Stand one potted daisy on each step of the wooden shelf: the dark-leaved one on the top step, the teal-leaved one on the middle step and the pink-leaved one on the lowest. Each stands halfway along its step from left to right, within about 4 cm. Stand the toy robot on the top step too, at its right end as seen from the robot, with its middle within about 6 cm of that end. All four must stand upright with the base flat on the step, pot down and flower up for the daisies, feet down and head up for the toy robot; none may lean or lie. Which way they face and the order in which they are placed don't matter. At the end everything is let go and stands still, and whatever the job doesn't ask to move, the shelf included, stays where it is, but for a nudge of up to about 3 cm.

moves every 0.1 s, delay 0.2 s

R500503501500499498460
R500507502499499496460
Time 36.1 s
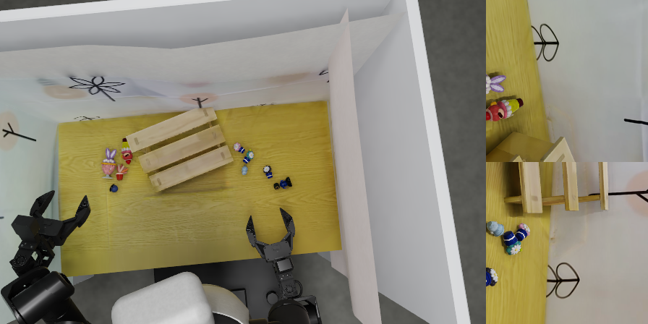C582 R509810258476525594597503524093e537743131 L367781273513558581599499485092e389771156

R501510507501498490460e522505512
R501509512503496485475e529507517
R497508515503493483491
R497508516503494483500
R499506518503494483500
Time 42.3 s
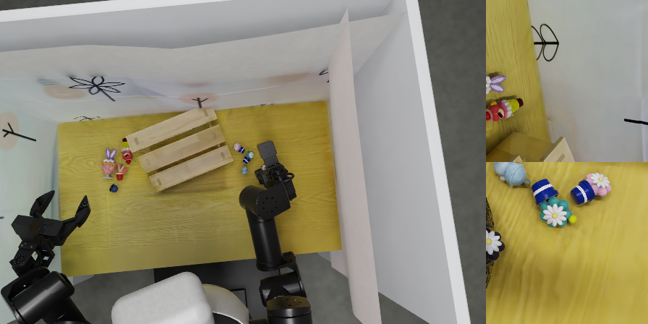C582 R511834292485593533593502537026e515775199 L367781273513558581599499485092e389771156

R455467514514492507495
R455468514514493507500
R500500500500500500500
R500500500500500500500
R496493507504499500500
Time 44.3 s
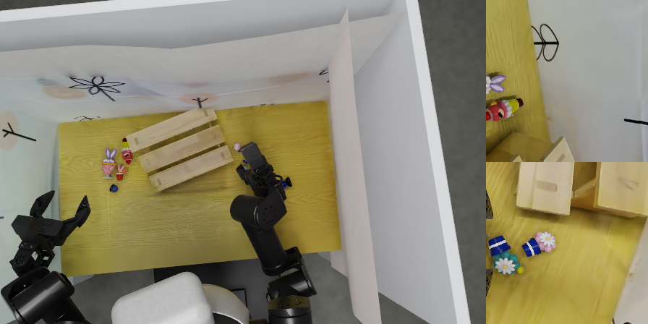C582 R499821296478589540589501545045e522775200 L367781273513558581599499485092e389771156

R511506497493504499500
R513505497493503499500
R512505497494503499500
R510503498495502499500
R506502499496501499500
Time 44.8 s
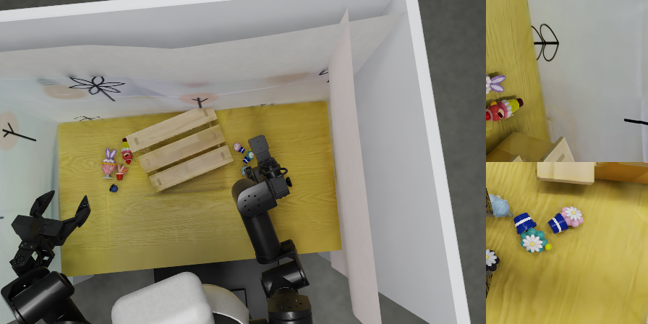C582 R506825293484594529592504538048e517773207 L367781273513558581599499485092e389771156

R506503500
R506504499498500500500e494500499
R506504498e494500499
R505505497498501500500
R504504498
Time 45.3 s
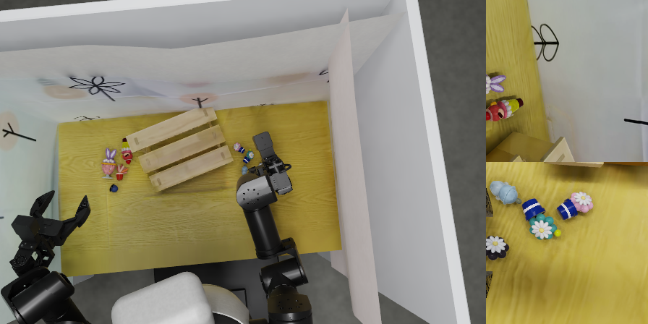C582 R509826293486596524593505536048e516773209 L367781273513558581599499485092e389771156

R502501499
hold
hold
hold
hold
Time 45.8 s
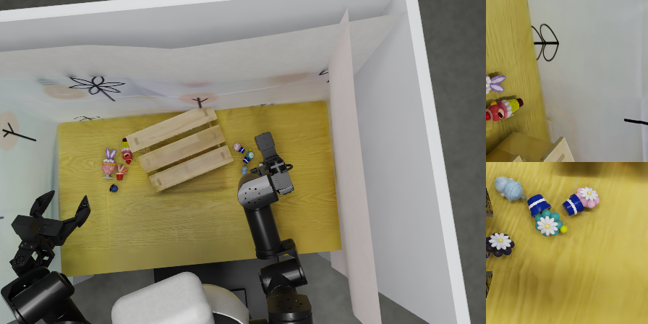C582 R510827292486596523593505536048e516773208 L367781273513558581599499485092e389771156

R500504499499495500500
R500508499499490500500
R500513500500490499500
R500515500500493500500
R499513500500495500500e510500498
R499509500500497500500e512499500
R499507500
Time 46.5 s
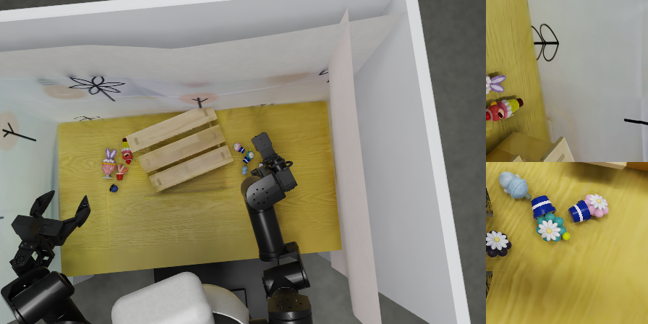C582 R510832293483596521588505548048e518773207 L367781273513558581599499485092e389771156

R497507501
R497508500
R498508500e504499502
R498508500e505499502
R499506501
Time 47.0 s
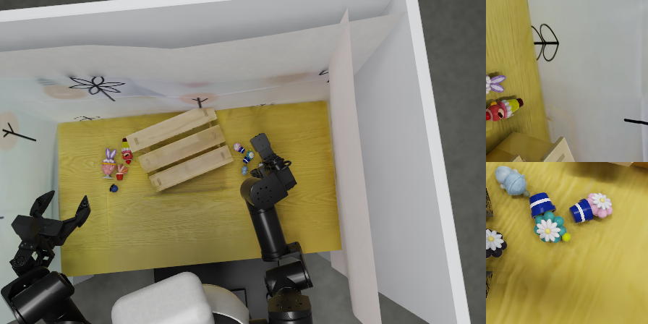C582 R510836293483596520587505550048e520773207 L367781273513558581599499485092e389771156

R498503501
hold
hold
hold
R499500500500500500460
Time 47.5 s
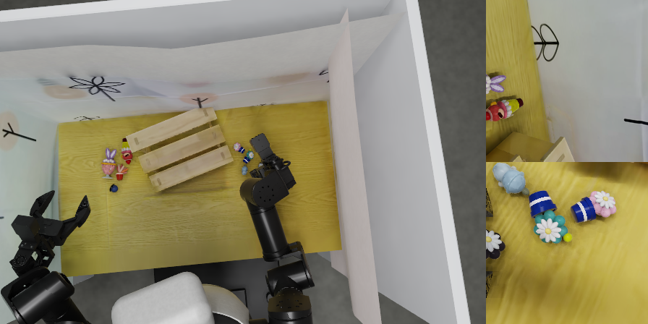C582 R509838293483597520587505550048e521773207 L367781273513558581599499485092e389771156

R500500500500500500460
R500500500500500500461
R500500499500500500475
R500500499500500500475
R500500499500500500475
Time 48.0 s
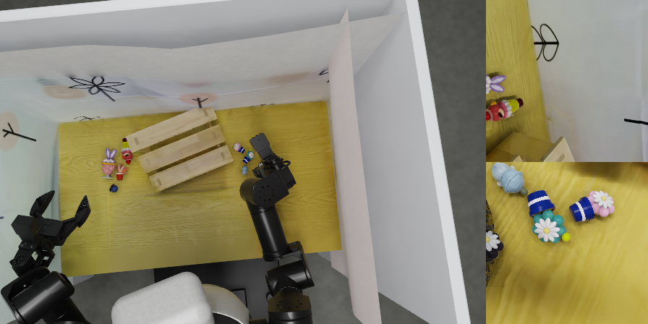C582 R509838293483596520587504550026e521773207 L367781273513558581599499485092e389771156

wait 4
R498497501501500501490
R496494502503500502490
R486484505508500505490
R477476507511500508490
R467470509513498511490e493503480
R463467512515498511490e494503480
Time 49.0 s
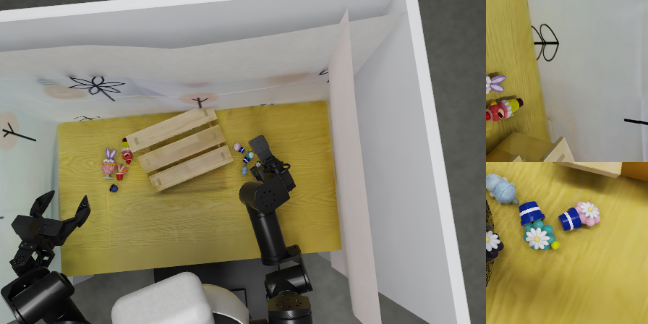C582 R505833295479594528586505551026e519774203 L367781273513558581599499485092e389771156

R460465513515497511490
R457465512515497511490
R460466513515497510490
R459465513515497510490
R459465513515498511490
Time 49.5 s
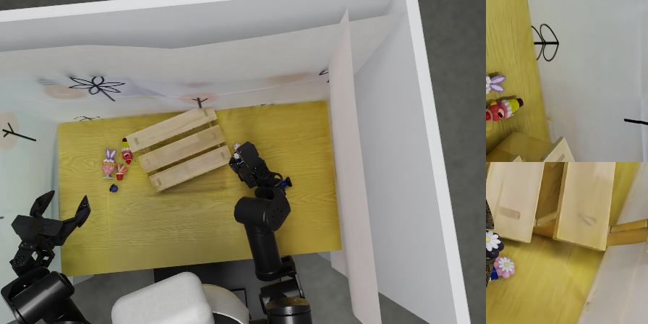C582 R485816302460577549583507556026e516775194 L367781273513558581599499485092e389771156

R459466513516498511490
R463469512516500509490
R464472511515501509490
R466476510515502509490
R469481510514505508490
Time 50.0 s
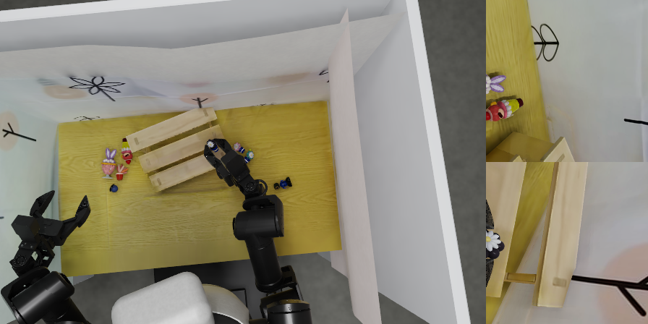C582 R465798310447551568580504559026e516775187 L367781273513558581599499485092e389771156

R471487508513506508490
R471489507513507508490e503499494
R475495506512508508490
R475496505512508508490
R477499506512509508490e498501511
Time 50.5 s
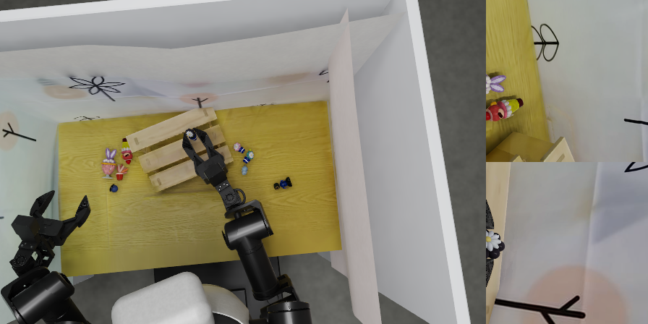C582 R451787316451522584586501550026e516775182 L367781273513558581599499485092e389771156

R477500506512508508490e499501521
R479504507512507507490
R481505506510506507490
R486506505507505505490e496499530
R489505505506503503490e498498531
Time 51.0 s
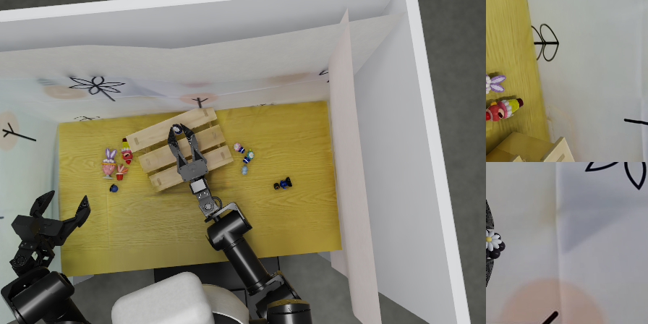C582 R442785320465494593593505536026e513775189 L367781273513558581599499485092e389771156

R491504505506502502490
R491505504506502503490
R492504504506502503490e493492537
R492503503504501501490
R493503503504500500490
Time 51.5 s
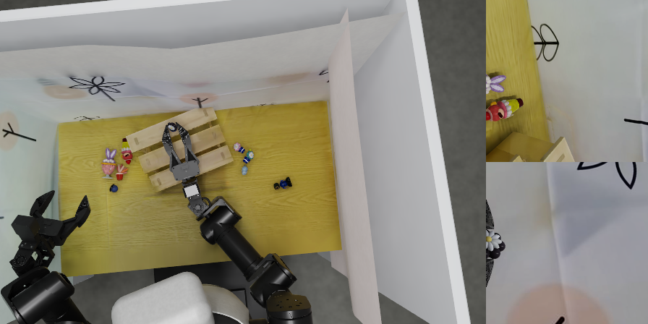C582 R438787322473481594595509530026e510774203 L367781273513558581599499485092e389771156

R495504503505500502490
R495503503503499500490
R493500502502498497490
R498500500
R500500500
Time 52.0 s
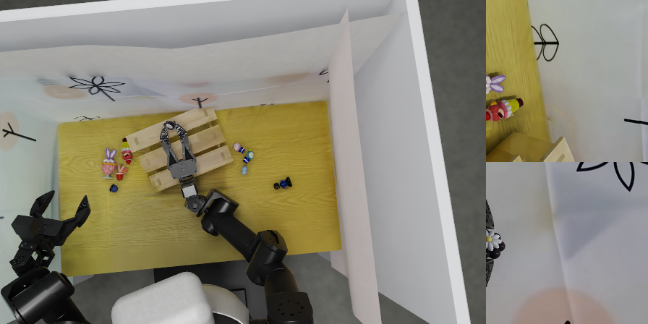C582 R436789323474474593595510529025e507769218 L367781273513558581599499485092e389771156

hold
hold
hold
hold
R500500500500500500519
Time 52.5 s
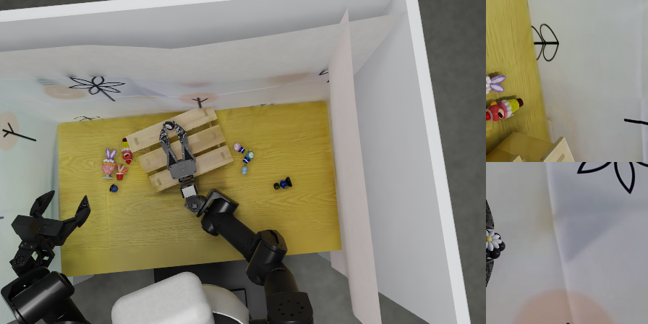C582 R436789323474474593595509529025e507769218 L367781273513558581599499485092e389771156

R500500500500500500519
R500500500500500500517
R500500500500500500508
hold
hold
hold
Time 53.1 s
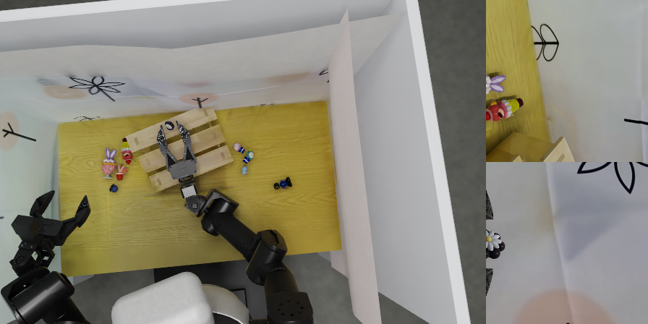C582 R436789323474474593595509529043e507769217 L367781273513558581599499485092e389771156

hold
R501499496499501500500
R502499491498502500500
R511503482494505500500
R520507475491508499500
R516504479493506500500e529504490
R517505484493506500500e524501495
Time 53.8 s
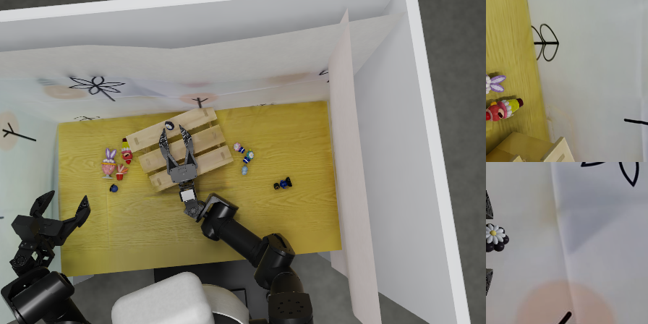C582 R440790319480480596597509523043e513771214 L367781273513558581599499485092e389771156

R524508487492508497500
R524509487493508498500
R525512489492508499500
R530514491490510498500
R528512492491509498500
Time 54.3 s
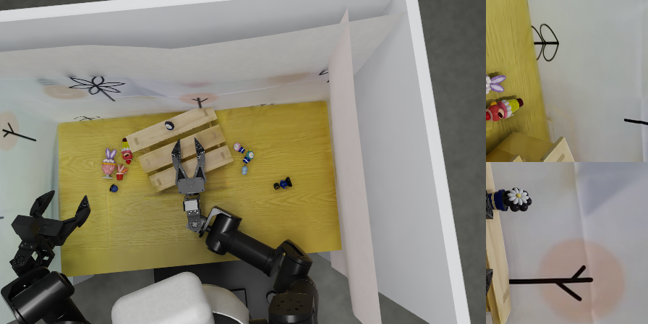C582 R451794311493494600599508508043e526773207 L367781273513558581599499485092e389771156

R527512493491508500500
R531515494489509501500
R527513495491508500500
R526513495491509502500
R530518495488510503500
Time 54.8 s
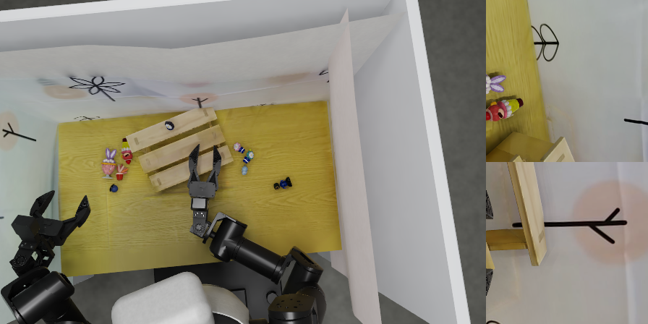C582 R465802307509512599599506491043e532773202 L367781273513558581599499485092e389771156

R523513497491507502500
R522512498490507504500
R526517497487510506500
R528516498486510507500
R524515498485509508500
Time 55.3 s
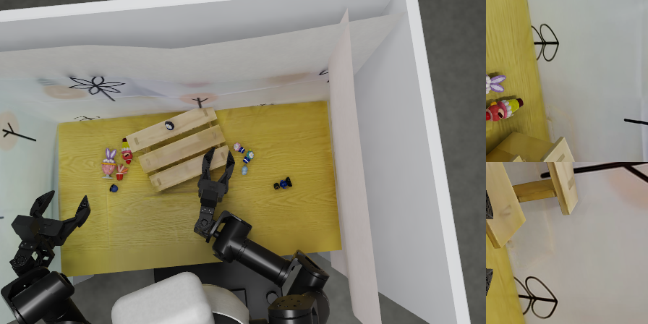C582 R478810305522531592596507475043e535773199 L367781273513558581599499485092e389771156

R522513498485508509500
R519511498485507510500e502500493
R517510498485505510500e502500493
R515509497485505512500
R514506498486505512500
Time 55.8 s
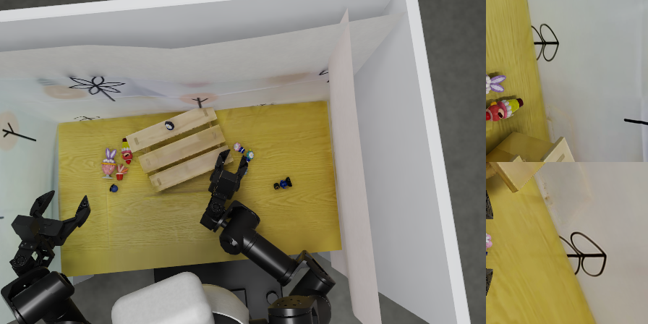C582 R488818303526559576591512460043e537772198 L367781273513558581599499485092e389771156

R513505498486504511500
R511505499486503511500
R511503501487503512500
R511503501487504512500
R511503501487504510500e501498510
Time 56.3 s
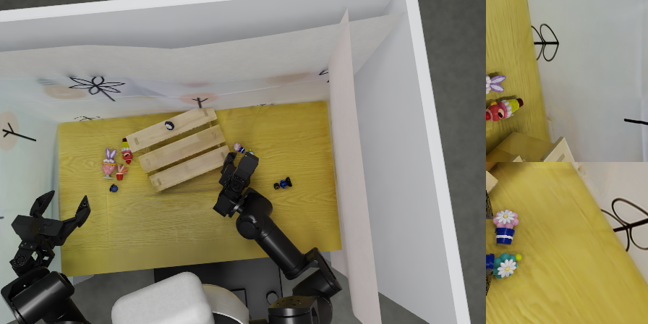C582 R493823300515582555585518450043e540771199 L367781273513558581599499485092e389771156

R508502502492502506500
R506501504494503506500
R505504501491503506500
R508503503491503506500
R506501504493502505500
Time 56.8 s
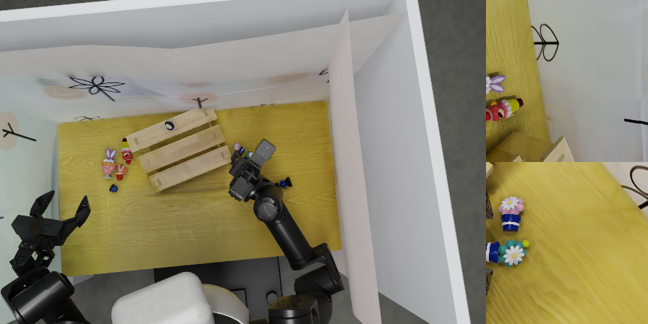C582 R496825299504593538580520443043e541770204 L367781273513558581599499485092e389771156

R506502504495502503500
R504501503497502501500e506496508
R501500501e506496505
hold
hold
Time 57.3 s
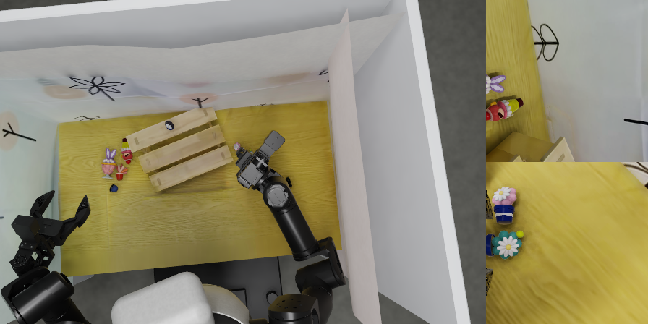C582 R499826300500596528576519438043e542769208 L367781273513558581599499485092e389771156

hold
hold
R501505501502501502492
R501510502503502503492
R503515502501502501494
R502515503
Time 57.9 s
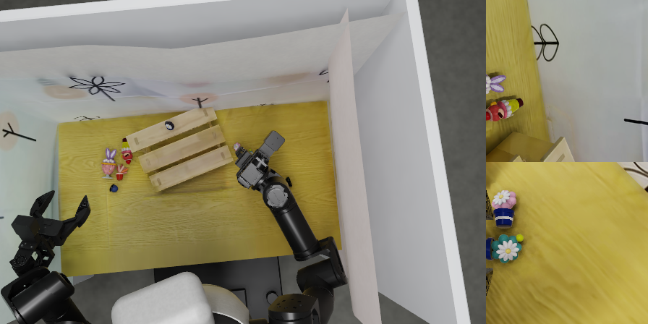C582 R498827301498595530576521438040e542768208 L367781273513558581599499485092e389771156

R500513504501500501500
R499510503e504498502
R500508502
R500507502
R499507503
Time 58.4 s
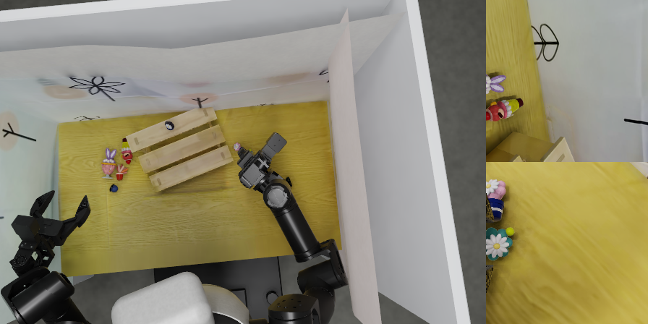C582 R499834302497595531575523437037e543769208 L367781273513558581599499485092e389771156

R499507502
R498506502
R499503502
hold
hold
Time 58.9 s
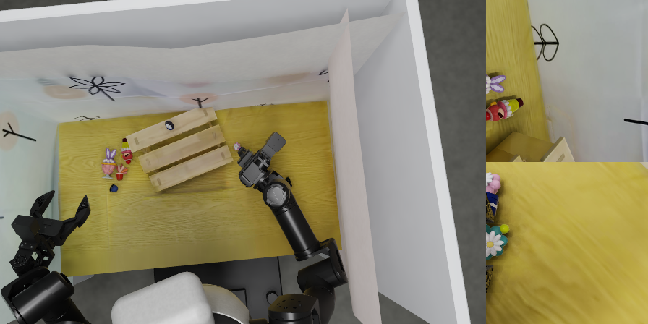C582 R499837303497595531575523437037e543768208 L367781273513558581599499485092e389771156

hold
R499501500500501500464
R499501500500501500464
R499500499500500500471
R500500499500500500471
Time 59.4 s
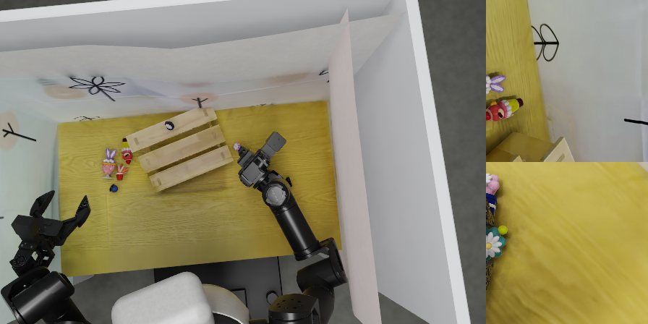C582 R499837304497595532574523437030e542768208 L367781273513558581599499485092e389771156

R500500499500500500471
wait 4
R500496501501500500490
R500492501503499499490
R496477504508498497490
R490465504512498496490
R478458504516497496490
R471457502517496495490
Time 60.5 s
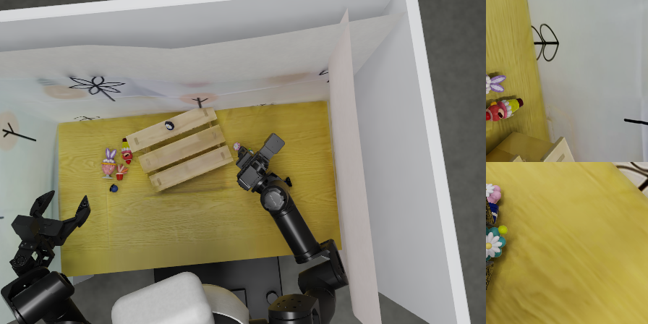C582 R498831304500592539576525440030e543769206 L367781273513558581599499485092e389771156

R463461500517495496490
R460465501518495496490
R462474500516495496490
R462479498515494497490
R473487498510495498490
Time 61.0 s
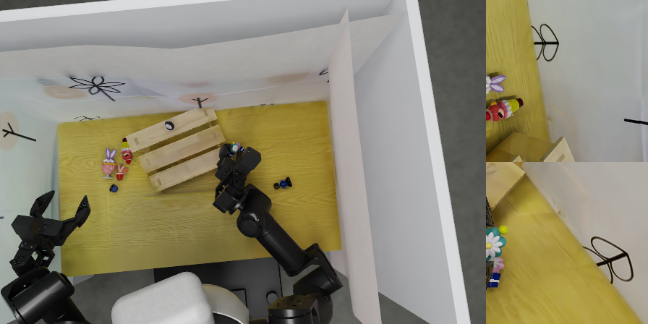C582 R484811307505575566582534455030e539771201 L367781273513558581599499485092e389771156

R472489498511495497490
R469486502516494496490
R475494498509495498490
R479498497508495496490
R476492501514494495490
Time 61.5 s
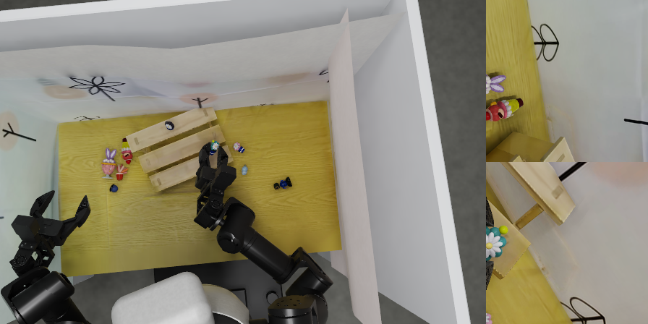C582 R469803307502557582588538471030e534773199 L367781273513558581599499485092e389771156

R469494499516492494490
R473497499515492494490
R476499500515492493490
R479499501516493493490
R481500500516493493490e496499510
